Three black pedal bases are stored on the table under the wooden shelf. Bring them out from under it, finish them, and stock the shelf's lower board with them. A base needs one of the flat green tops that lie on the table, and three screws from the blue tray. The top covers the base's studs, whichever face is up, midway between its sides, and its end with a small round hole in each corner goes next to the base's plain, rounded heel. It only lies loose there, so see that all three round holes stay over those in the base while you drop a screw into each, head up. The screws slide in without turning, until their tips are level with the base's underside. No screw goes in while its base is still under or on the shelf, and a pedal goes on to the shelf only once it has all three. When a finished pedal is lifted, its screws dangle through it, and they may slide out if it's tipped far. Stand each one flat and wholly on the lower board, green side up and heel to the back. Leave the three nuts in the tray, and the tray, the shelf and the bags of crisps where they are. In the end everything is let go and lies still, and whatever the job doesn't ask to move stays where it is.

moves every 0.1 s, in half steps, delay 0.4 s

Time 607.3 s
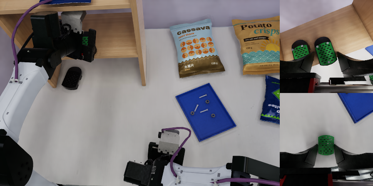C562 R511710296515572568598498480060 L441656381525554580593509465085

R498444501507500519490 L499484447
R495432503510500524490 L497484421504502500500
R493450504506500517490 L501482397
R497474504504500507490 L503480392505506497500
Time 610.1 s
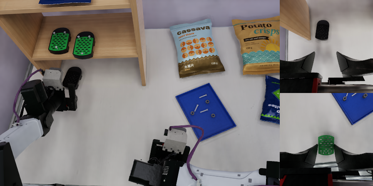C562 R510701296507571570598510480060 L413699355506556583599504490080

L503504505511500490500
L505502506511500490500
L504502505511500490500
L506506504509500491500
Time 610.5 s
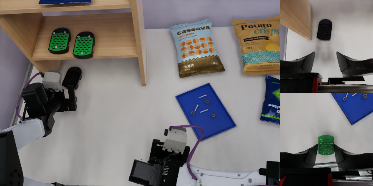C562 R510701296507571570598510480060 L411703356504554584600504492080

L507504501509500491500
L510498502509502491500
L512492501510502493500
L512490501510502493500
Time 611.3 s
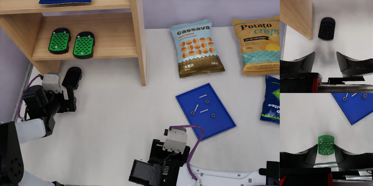C562 R510701296507571570598510480060 L409707357503552585600503495080

L504490503
L501492502
L500494500
L498494501
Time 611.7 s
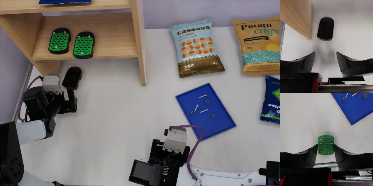C562 R510701296507571570598510480060 L410707357505551586600501494080

L497496499
L497496499
hold
hold
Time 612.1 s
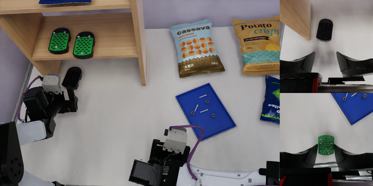C562 R511701296507571570598510480060 L411707357506549587600499493080

hold
hold
hold
hold
hold
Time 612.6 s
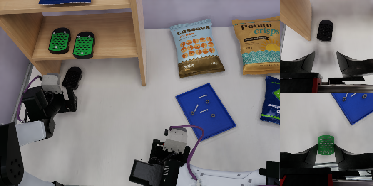C562 R511701296507571570598509480060 L410706358506549587600500494080

L499496512509500500500
L498488523518500500500
L495482536529500499500
L495478545535502498500
L496502546526500498500
L498520546519498497500
L501530544505498497500
L503528547499498498500
L502506559
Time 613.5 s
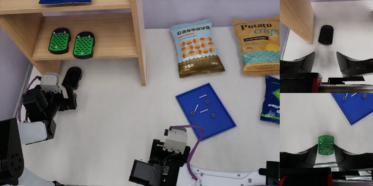C562 R511701296507571570598509480060 L409705361505540592600501494080

L504502558
L507508546
L509510536
L507508532498500501500
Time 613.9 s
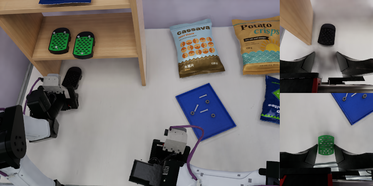C562 R511701296507571570598509480060 L409710365505539592600499495080

L510506533500502500500
L510506533
L510506533
L510504529
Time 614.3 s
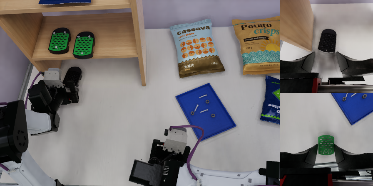C562 R511701296507571570598509480060 L409710371505538593600500495080

L509506522
L509508518
L509510513
L509508513
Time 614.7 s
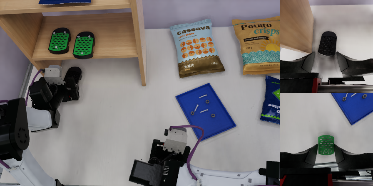C562 R511701296507571570598509480060 L409709373505537593600500494080

L508506516
L507506514
L502504508
hold
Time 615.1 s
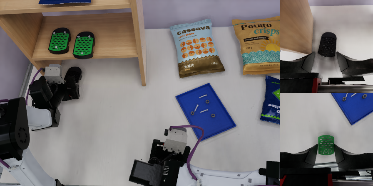C562 R511701296507571570598509480060 L409709374505537593600500494080

hold
hold
hold
L500498500503500501460
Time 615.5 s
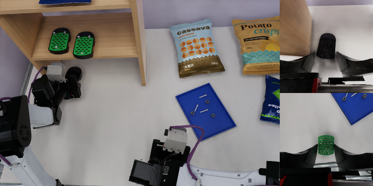C562 R511701296507571570598509480060 L410710376506538592600500494080

L500498500503500501460
L500498500503500501460
L500500500503500501460
L500498500503500501460
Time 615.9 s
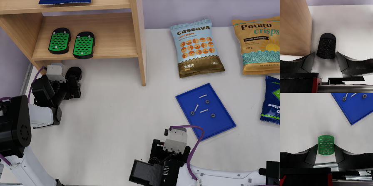C562 R511701296507571570598509480060 L410710376506538592600500494074

L497490477
L497482453
L494478425
L496474406
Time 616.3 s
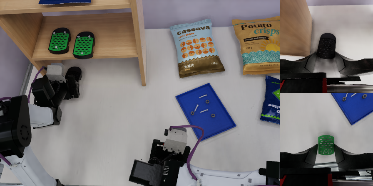C562 R511701296507571570598509480060 L410710376506538593600500494068

L491468404
L492468433
L495466436505506502490
L499468429505508502490
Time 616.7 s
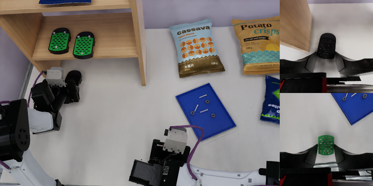C562 R511701296507571570598509480060 L411710369505538592600499495068

L501472411504508503490
L503478429503508501490
L533486446501518502490
L562496454500528500490
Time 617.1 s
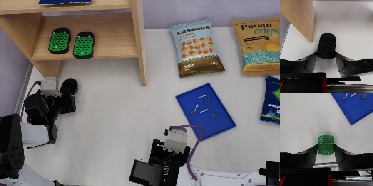C562 R511701296507571570598509480060 L409707358504538592600499496068

L584504445498536501490
L600502449498540501490
L605498460498542501490
L605498464498542501490
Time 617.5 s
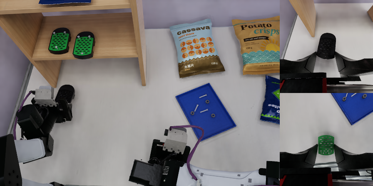C562 R511701296507571570598509480060 L409703348505536593600500495068

L576504469498532501490
L574508466498532501490
L577508467498532501490
L596504464498538501490
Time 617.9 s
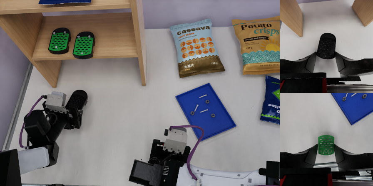C562 R511701296507571570598509480060 L423702343521536591598500478068

L574500470500532500490
L572498469500532500490
L573498467498532501490
L591498462498538501490
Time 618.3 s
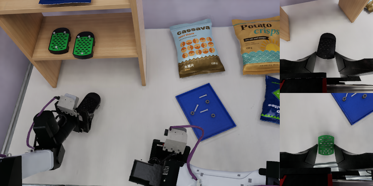C562 R511701296507571570598509480060 L434703340534536587593499464068

L574496468500532500490
L569492473500530500490
L573486475503530501490
L588482475503536501490
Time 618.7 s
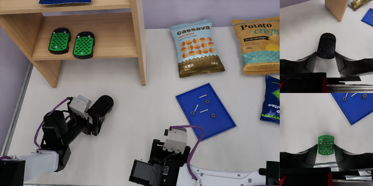C562 R511701296507571570598509480060 L446703338547537580587499450068

L573478484504530500490
L556490492504524500490
L547506492503520501490
L550516489503522501490
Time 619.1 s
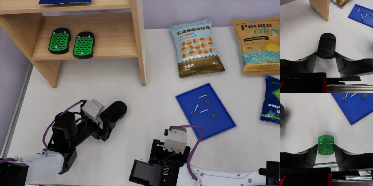C562 R511701296507571570598509480060 L458703333559538572578498437068

L548508494506520499490
L536488505512514497490
L526484512513510496490
L518486514513508494490
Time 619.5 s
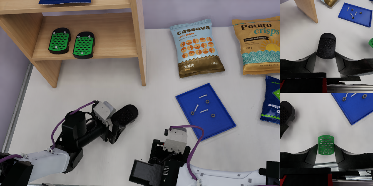C562 R511701296507571570598509480060 L467705330566540564570497429068

L515494513511506495490
L513498509511508495490
L513494509511508495490
L513496505511508495490
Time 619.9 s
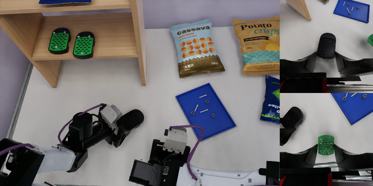C562 R511701296507571570598509480060 L470708329569541560567497425068

L510498502508506498490
L509496500506506499490
L507496496504506500490
L506496495504506500490
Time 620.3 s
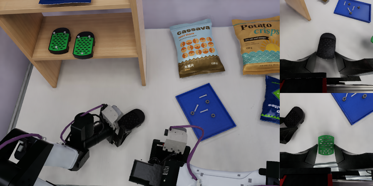C562 R511701296507571570598509480060 L471710330569539560566498425068

L505496496504506500490
L505496496504506498490
L505496496504506498490
L505496496
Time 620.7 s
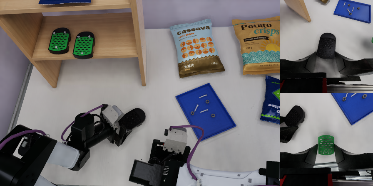C562 R511701296507571570598509480060 L472710330570538561566498425068

L502498495
L500500496
hold
L498502496
